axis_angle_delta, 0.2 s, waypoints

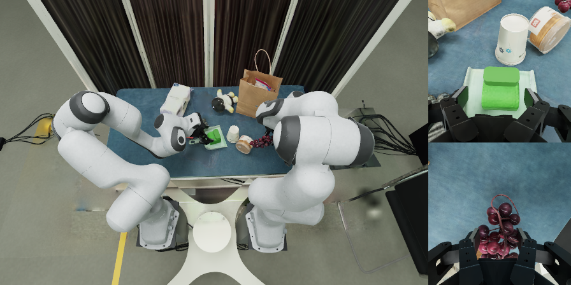R 378 -284 101, -5 16 -99, -90 -44 -2, 49. L 415 27 67, 24 -65 -72, -94 -34 0, 79. Camera -196 -7 1159, 46 1 -89, 3 -100 1

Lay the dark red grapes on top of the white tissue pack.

right position: -0.5 3.6 2.5; rotation: 0.06 0.32 -0.95 1.6; gripper: 0.9
left position: -0.7 0.6 1.6; rotation: 0.10 0.93 -0.36 1.4
